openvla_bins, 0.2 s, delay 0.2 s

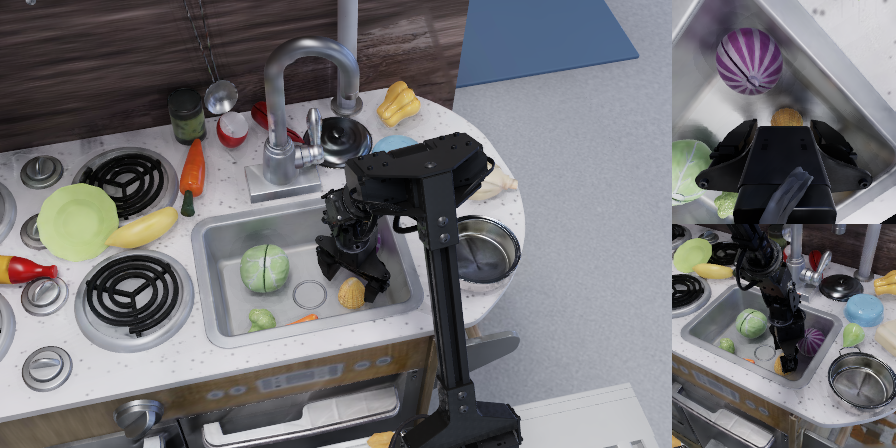R 20 69 1058, 2 54 84, 83 46 -31, 50. Camera 862, 0 -60 -80

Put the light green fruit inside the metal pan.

142 104 115 122 110 110 253
